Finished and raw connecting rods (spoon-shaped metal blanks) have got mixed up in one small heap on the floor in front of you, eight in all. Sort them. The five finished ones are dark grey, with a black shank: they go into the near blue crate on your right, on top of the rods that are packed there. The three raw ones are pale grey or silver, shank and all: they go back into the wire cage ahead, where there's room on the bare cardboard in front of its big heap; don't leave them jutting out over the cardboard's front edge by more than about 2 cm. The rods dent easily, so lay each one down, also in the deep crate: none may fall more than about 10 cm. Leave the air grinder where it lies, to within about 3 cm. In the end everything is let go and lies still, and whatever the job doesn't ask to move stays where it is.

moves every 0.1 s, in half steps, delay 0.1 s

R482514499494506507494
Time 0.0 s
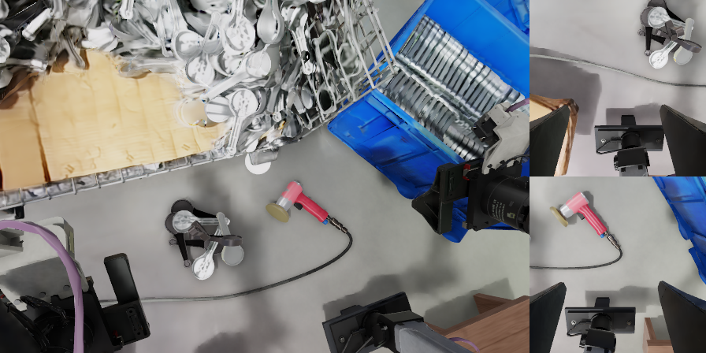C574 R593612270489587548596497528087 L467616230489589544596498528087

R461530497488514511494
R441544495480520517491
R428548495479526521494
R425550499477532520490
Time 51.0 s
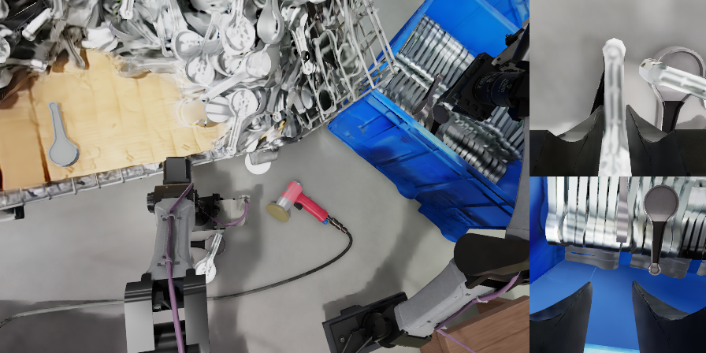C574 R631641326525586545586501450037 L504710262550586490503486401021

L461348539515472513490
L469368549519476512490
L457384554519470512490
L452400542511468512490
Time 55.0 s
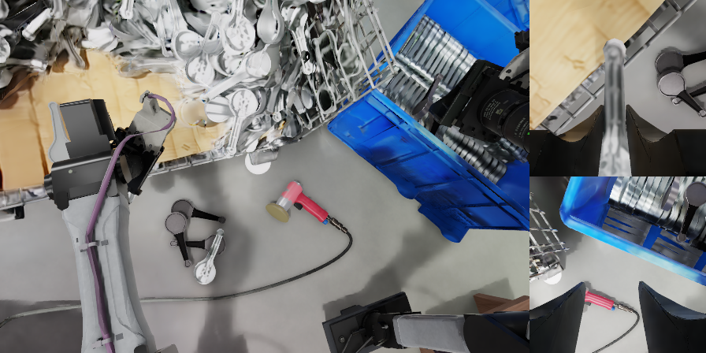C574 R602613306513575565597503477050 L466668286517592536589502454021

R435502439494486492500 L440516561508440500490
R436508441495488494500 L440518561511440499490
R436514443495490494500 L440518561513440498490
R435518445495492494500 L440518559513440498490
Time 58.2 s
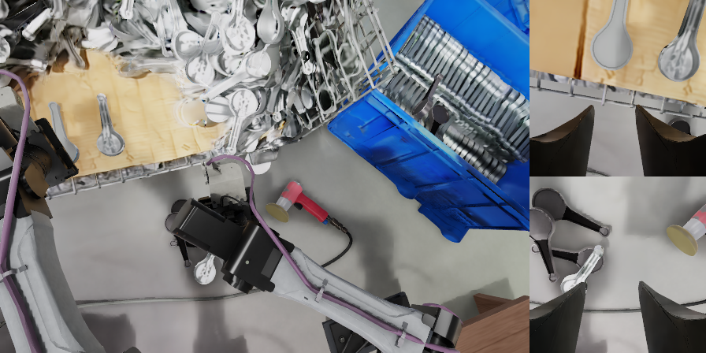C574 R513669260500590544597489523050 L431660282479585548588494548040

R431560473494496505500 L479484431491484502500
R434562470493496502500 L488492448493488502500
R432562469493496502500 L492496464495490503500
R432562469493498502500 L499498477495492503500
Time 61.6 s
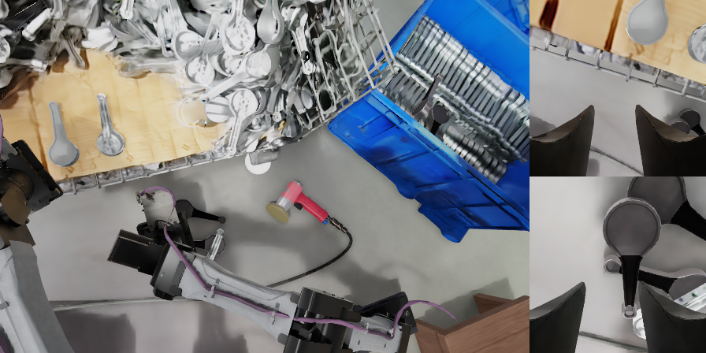C574 R482703250491593537595497530050 L428657272474587543583497556040

R529548500497498491500
R526532504498498493500
R529528502498498491500
R529528502498498491500
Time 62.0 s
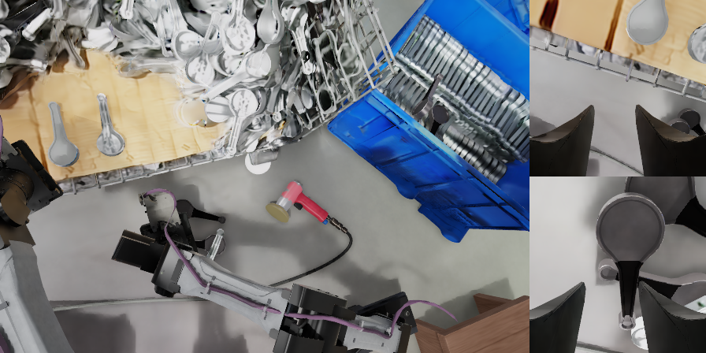C574 R483707249492593535595496530050 L428657272474587543583497556040

R529528502498500491500
R530528503498500491500
R529528502498498491476
R529528502497500491476
R525528501496500493460
R521528498493500496473
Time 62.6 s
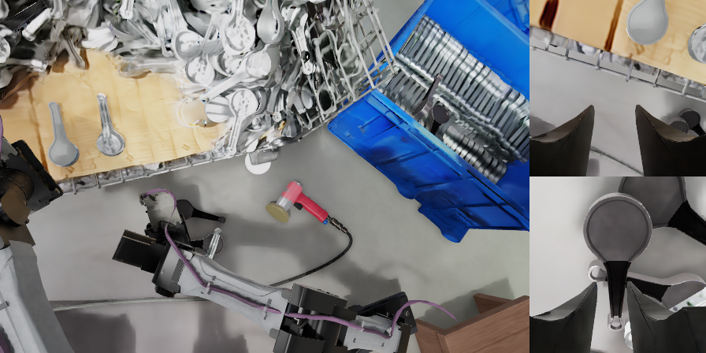C574 R484707250494592538595493531023 L428657272474587543583497556040

R520528496493500496483
R520528496493500496483
R524520490492500493500
R522508490492500493500
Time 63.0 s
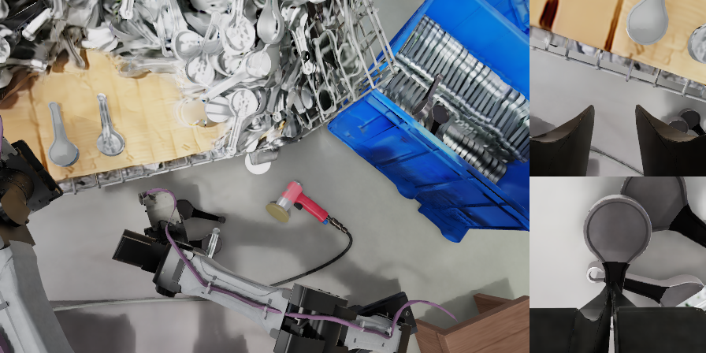C574 R483707250493592538595495531000 L428657272474587543583497556040

R526480489492502493500
R530450490493502496500
R529426492492504498500
R533400502497506503500
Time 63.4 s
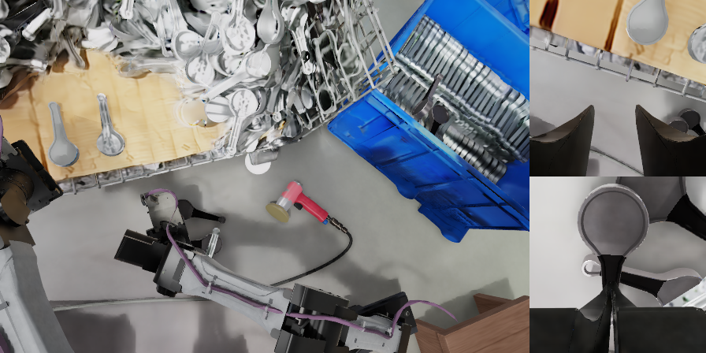C574 R486707248496594534595493532000 L428657272474587543583497556040

R531378515503508511500
R535364523506510514500
R546368526506512514500
R558382524504514514500
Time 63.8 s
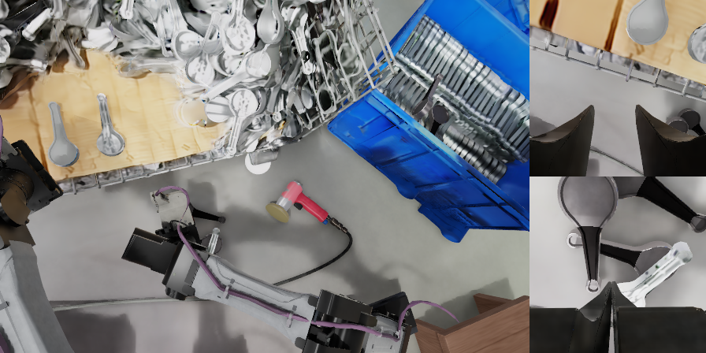C574 R492696248495595532595495529000 L428657272474587543583497556040

R565394521503514511500
R567400520503514511500
R570400519503514511500
R573402515502514513500
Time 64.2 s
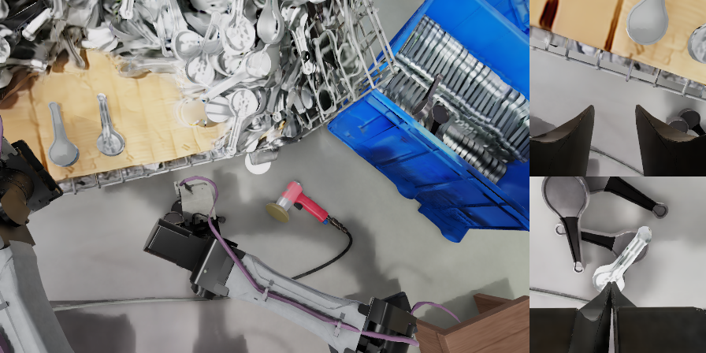C574 R501684250493595531597499523000 L428657272474587543583497556040

R575404516502516513500 L504502499500502500500
R577408515502516513500 L509504497
R577412515502516513500 L512506495500504500500
R580416511500516513500 L534514489501514498505
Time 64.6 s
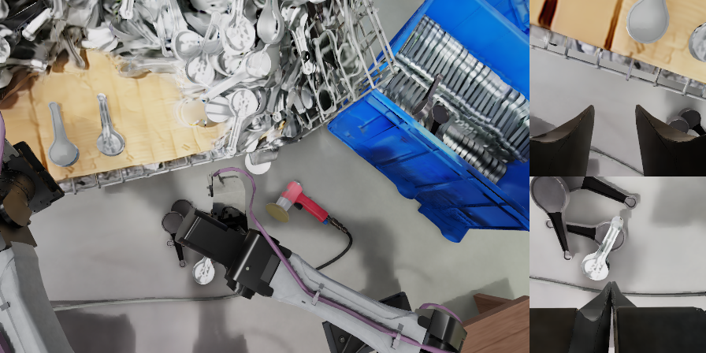C574 R512673252490595531599505516000 L429658271474587542583497556040

R582416512500516513500 L555524483501522496505
R583420510500516515500 L573530478500528494500
R581420510500518515500 L583532481502532494500
R582420506500520515500 L593534484502536492500
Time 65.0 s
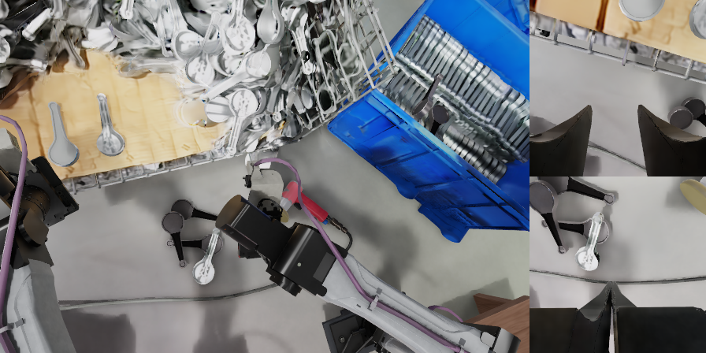C574 R524663254487595530599511507000 L434662266478587544586496550044

R578422505499520516500 L593534484502536492500
R578424505499520516500 L591536483504536493507
R580426505499522516500 L591536481504536493507
R580428505497522516500 L592538479504536493500
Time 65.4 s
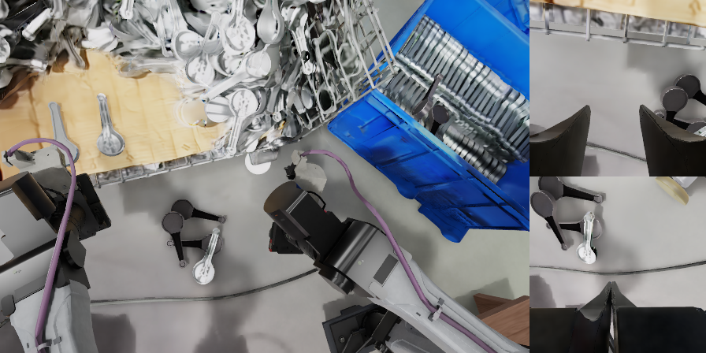C574 R535653256484594529598519495000 L447668262487586549593493536049

R579430507499522516500 L591538481506536493500
R576430510501522517500 L592538479506536493500
R575428514502522515500 L592538478506536493500
R574428518504520514500 L590538477506536493500
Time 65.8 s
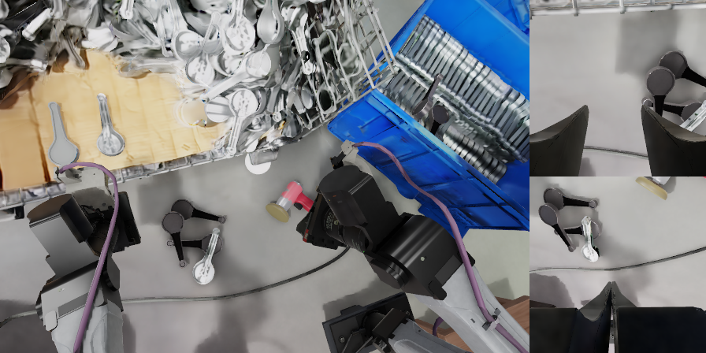C574 R548645259481594528595525481000 L460674258496585553597491521051

R572422526511516514500 L590538477506536493500
R571418529512514514500 L590538477508536494500
R571418529516510511500 L590538477508536494500
R570422531516510509500 L592540473508534494500
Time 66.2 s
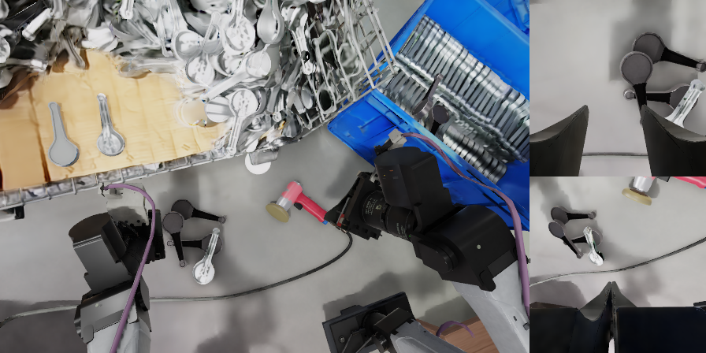C574 R560639265480594529590529467000 L472680254506582557599489505051

R571426529517508507500 L592540473508534494500
R572428532517506505500 L592540471507534496500
R571432534518506503500 L592540471509532497500
R569438535516506503500 L590540471509532497500
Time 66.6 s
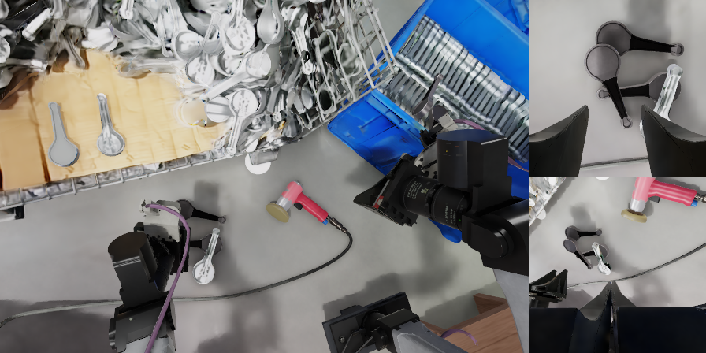C574 R571630272479591536585535460000 L485685250515577561599489489051

R562448535514504502500 L583540468507528496500
R553456531513504500500 L571536471504524495500
R543460523513502500500 L561530477504522495500
R537462515511500499500 L551524482503518497500
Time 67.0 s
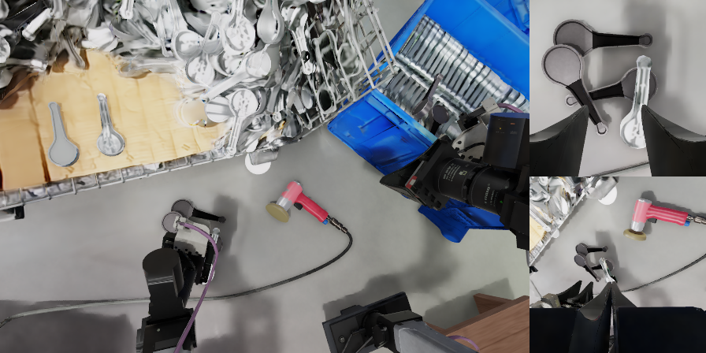C574 R581624279480589542581539457000 L496691246523573564596491475051

R532464512509500498500 L545522482501516496500
R527468508509500498500 L539520482499512496500
R520472502509498498500 L529514488499510496500
R519472499507500498500 L526512489497508497500
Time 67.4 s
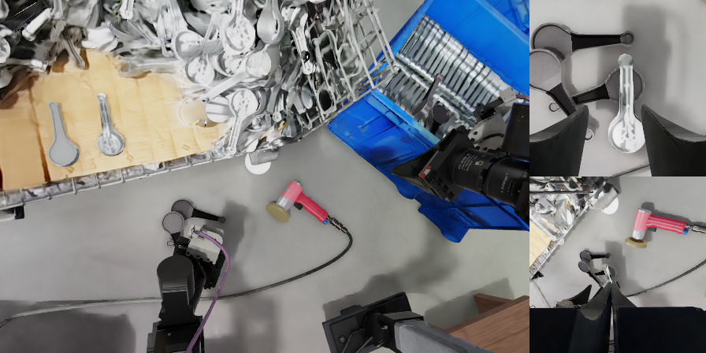C574 R585622283480588544580541456000 L501693244527571565595492469051

R518470501509500497500 L526512491497508497500
R520472502509500497500 L526512491499508496500
R522472502507500496500 L524514490499506496500
R522472504507500498500 L524516488497506497500
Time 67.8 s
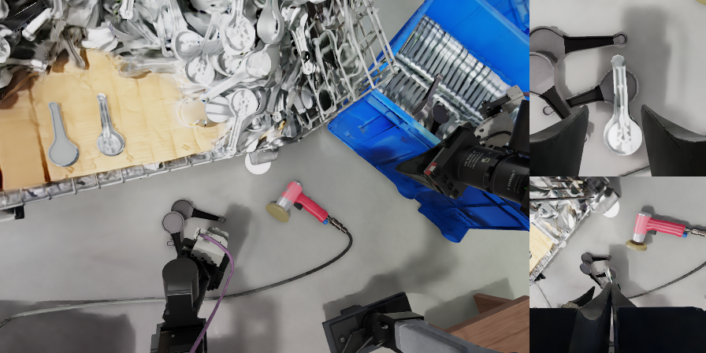C574 R587621284480587545579541455000 L503693244529570566594493467051

R517476499507500498500 L522514490495506496500
R512478493507498498500 L515512492495504496500
R509478490507498496500 L512512493495504496500
R509478490507498496500 L512512493495504496500
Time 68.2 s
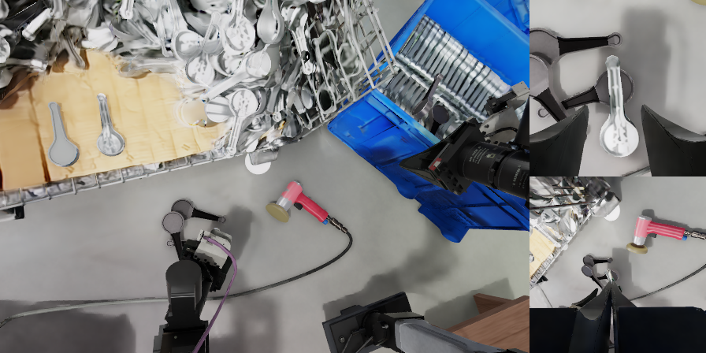C574 R588621286480587545579542455000 L505694244530569566593493465051

R509478490507498496500 L512512493493504496500
R509478490507498496500 L511512493493502496500
R509478490507500496500 L508510494494502498500
R507480492505500497500 L506506495
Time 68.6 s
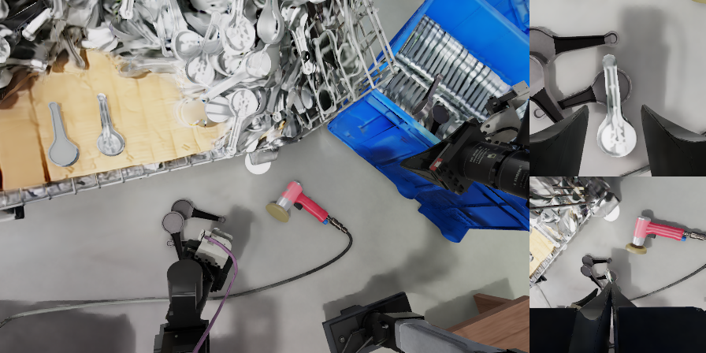C574 R588620286480587546579542456000 L506695243531570565593491464051

R504482493 L503504497
R503488497
R503496497
hold
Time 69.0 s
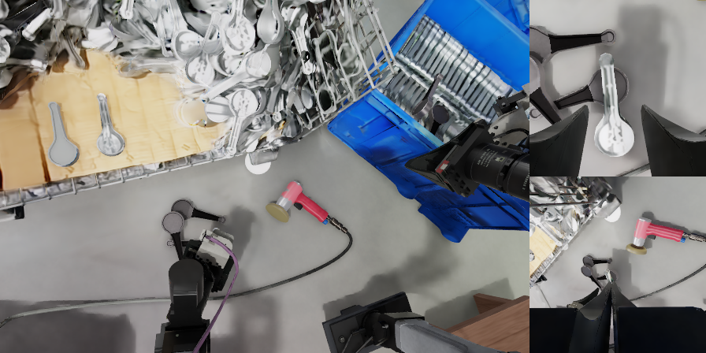C574 R589618285480586548580542457000 L506695243532570564593491464051

hold
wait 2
L498516506501492504500
L495532509503486511500
L491560503500482513500
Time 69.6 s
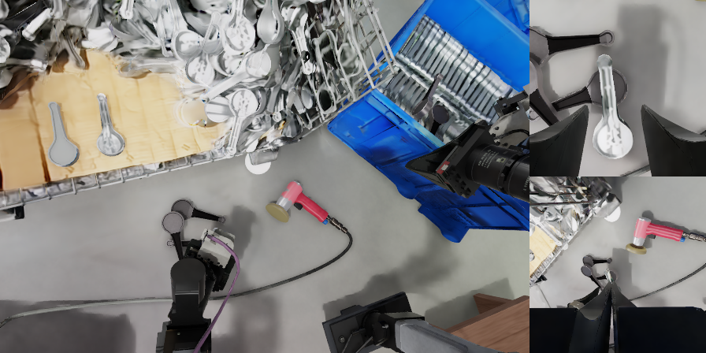C574 R589618284480586548580542457000 L507696244531569565593492464051

L483582493496482513500
L481570488493484510500
L483550487494488507500
L487530496501492504500
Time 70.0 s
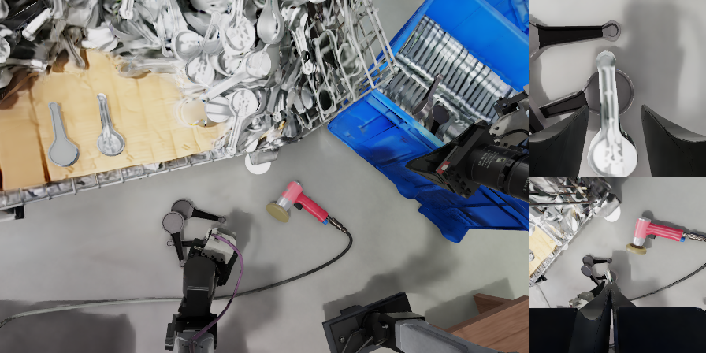C574 R589618284480586548580542457000 L507706244525571566595495468051

L490520497501494504500
L490514491497496503500
L490502497
L492500500
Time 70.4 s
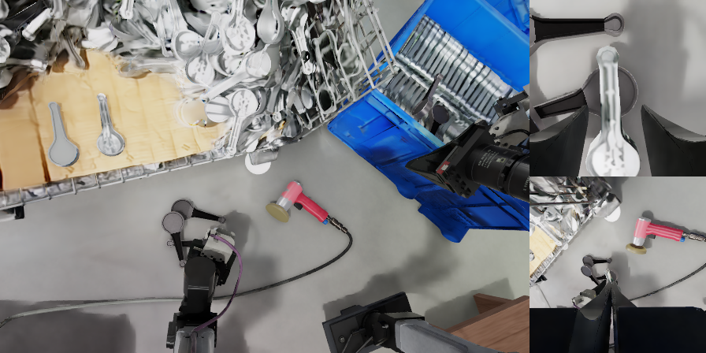C574 R589618284480586548580542457000 L507710244524572566595496470051

L492500500
L492500500501496502475
L492500498501496502475
L494500498501496502461
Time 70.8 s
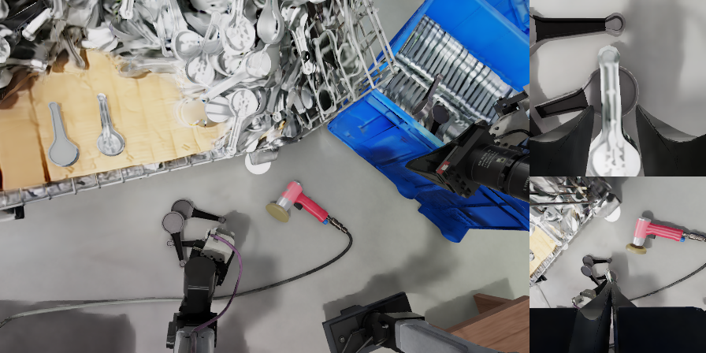C574 R589618284480586548580542457000 L506710243523572566596496471033

L496500501501498502474
L498500501502498501481
L498500501502500501481
L500484500500500500481
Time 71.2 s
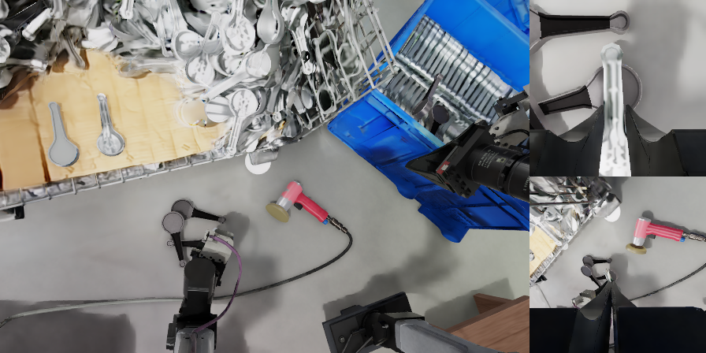C574 R589618284480586548580542457000 L506710243521571567596497472020

L500468500
L496432513502498501490
L490396539509496498490
L478372579515490500490
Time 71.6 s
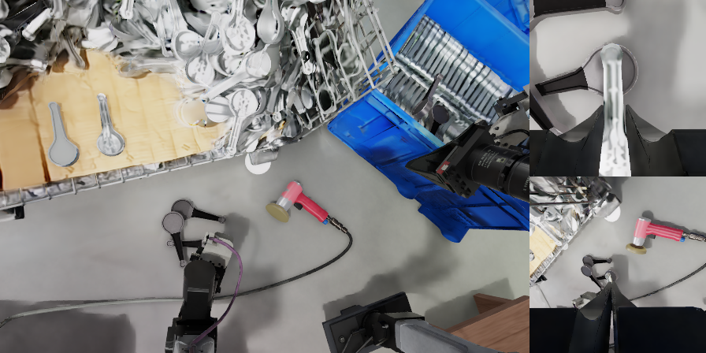C574 R589618284480586548580542457000 L505708238521577560596495473020

L464360614519486499490
L471394596519488499490
L476422572517492499490
L484444547509494498490
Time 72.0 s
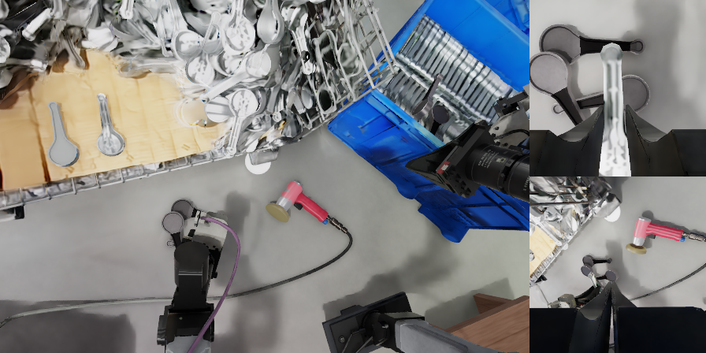C574 R589618284480586548580542457000 L501693249517576563598496478020

L485452542509496498490
L492454541513498500490
L497462532511498499490
L498466529509498498490
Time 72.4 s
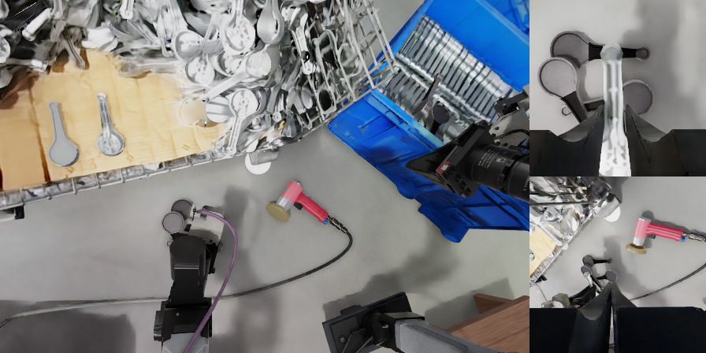C574 R589618284480586548580542457000 L500691251516576563598496480020

L498466529511498499490
L498466529511500499490
L497470524508500500490
L497478516506500500490
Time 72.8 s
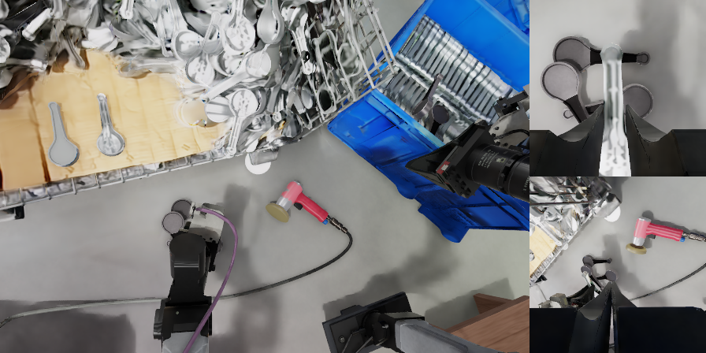C574 R589618284480586548580542457000 L500689253516575564598496480020

L500486508
L499494502
hold
hold
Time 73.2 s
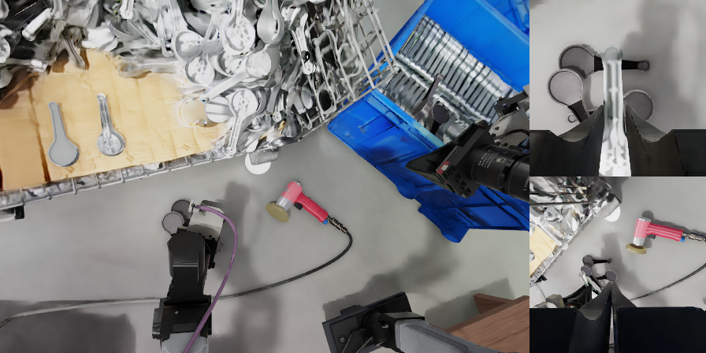C574 R589618284480586548580542457000 L499687254515574566598497481020

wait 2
L494488513500498500490
L486480525500496500490
L476464547500492500490
L468462557498488499490
L465466561496486499490
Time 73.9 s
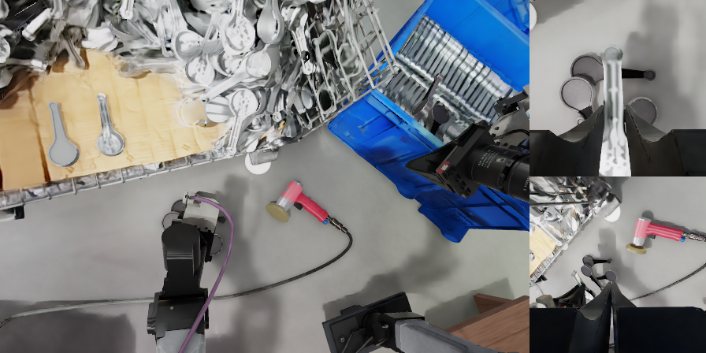C574 R589618284480586548580542457000 L496681259513573567599497484020

L463478560492484500490
L461484561492484500490
L458484563492482500490
L456490564492482500490
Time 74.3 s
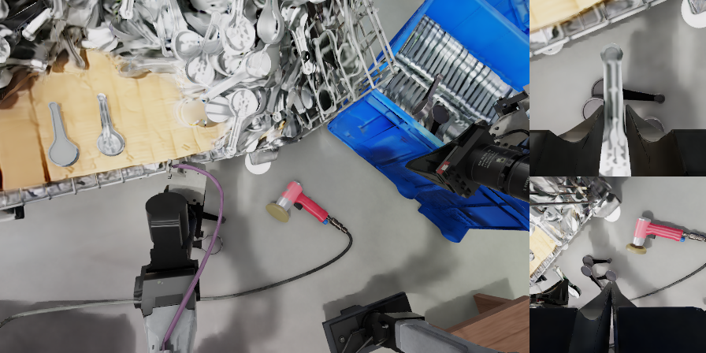C574 R589618284480586548580542457000 L491673270509573568599496490020

L455494568492480500490
L455498568494480500490
L453506567493480502490
L450510569491478502490
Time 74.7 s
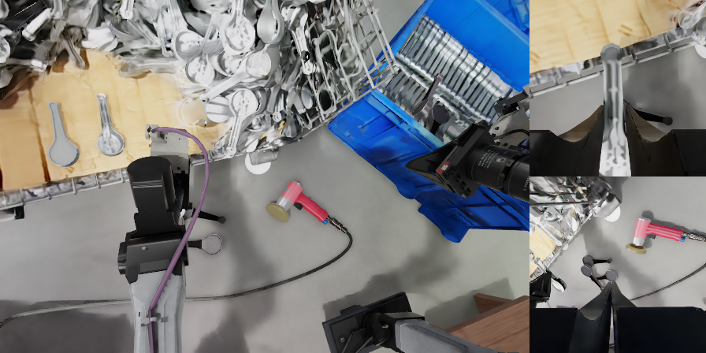C574 R589618284480586548580542457000 L484667282504574568600496499020

L450512571492478500490
R480514496501498496525 L453518574494478500490
R461528492502496494525 L455522574493476502490
R445538488502494492517 L459526573493478502490
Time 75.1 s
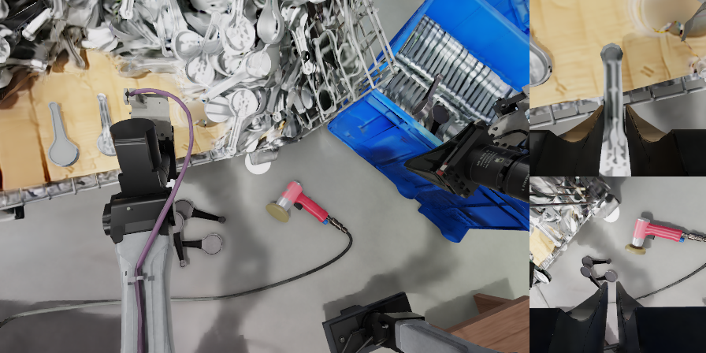C574 R588619284481586547580541457016 L477664295498574567600496507020

R432538484505492491526 L457532575493476502490
R430540483505494489525 L455536574493476502490
R430542481505494489514 L453538574493476502490
R434546482505496489525 L456550564494478500490
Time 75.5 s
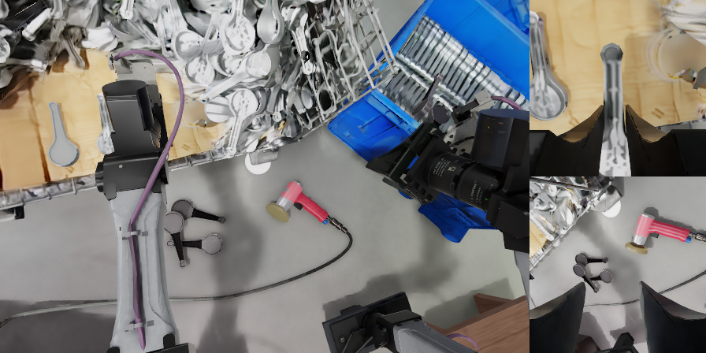C574 R577627282482586547585538463050 L471664308492574566599496517020

R434546484505496489525 L458558558496480501490
R434544484506498487514 L460566551494482500490
R434544484506498487509 L472572531492486500490
R436546485506498487509 L483576514491490502490
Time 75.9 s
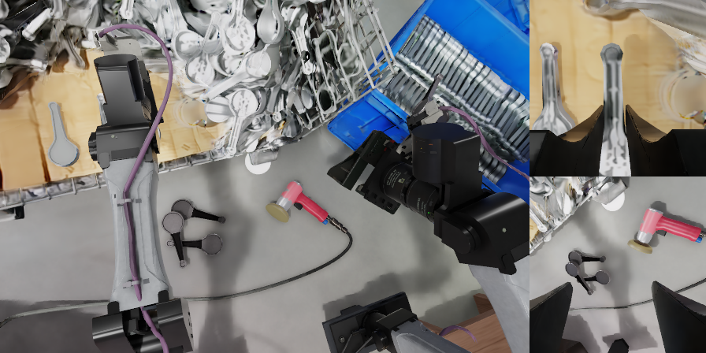C574 R564635279485586548589534468077 L465667318486574566597496524020

R435548487506498487505 L491574503491492502490
R434554489504498487500 L493560502496494501521
R432562490502496486500 L495556496494494500521
R434566489500496485500 L497562489490496499517
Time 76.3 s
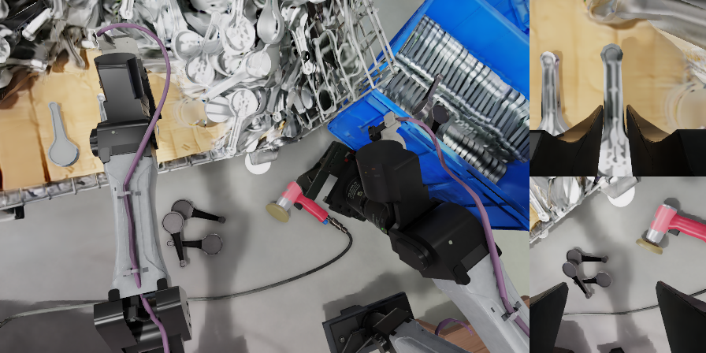C574 R553641277487585550591530473083 L464669321485572567596496526031

R433564486501496484500 L498560485485496500500
R431562486503496484500 L498552485485496500500
R431560488505496485500 L498544485485496500500
R433560488504496487500 L489518480488494498509
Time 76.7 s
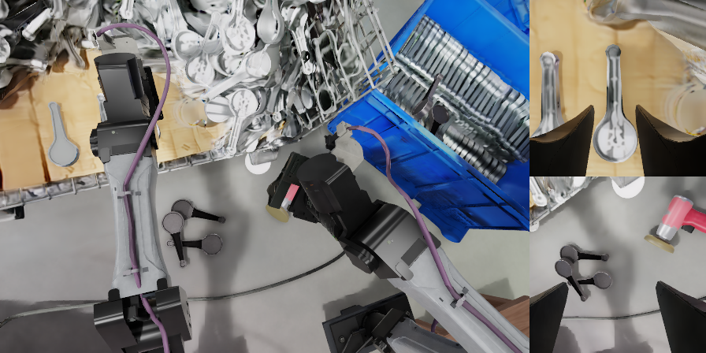C574 R541650274490586550595524478083 L464670320485573566596496527040

R433560488504496487500 L480492475490492499509
R430556490506496487500 L471474471490490499505
R426552490506496487500 L458470460492488498515
R420542495509494490500 L446470450496486499515
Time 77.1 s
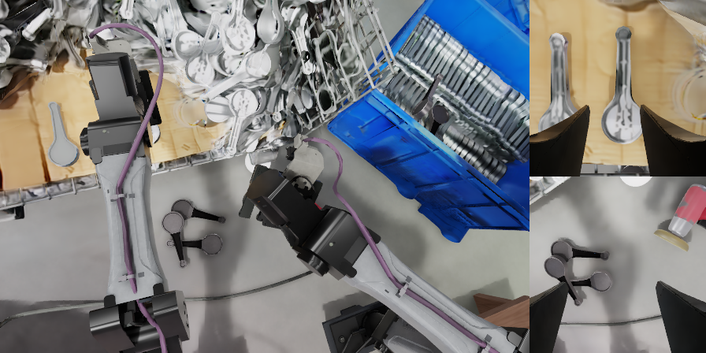C574 R531661271495587549597516482083 L462668315484578561596496529052

R415536498511494493500 L444476437494484498508
R416536496511494493500 L445482425490484497515
R416540496509494492500 L448496422489486495515
R416542494509494492500 L453510421487486494508
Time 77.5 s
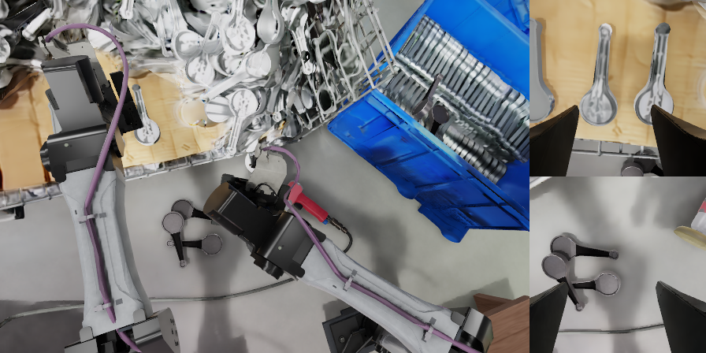C574 R519669269498587550599510486083 L451660307479578560593496537074

R417542492509494490500 L453516419485486493510
R417544490509492490500 L456516418485488493510
R420544489507492490500 L457512420485488493506
R422548487507492490500 L455510420487488494500
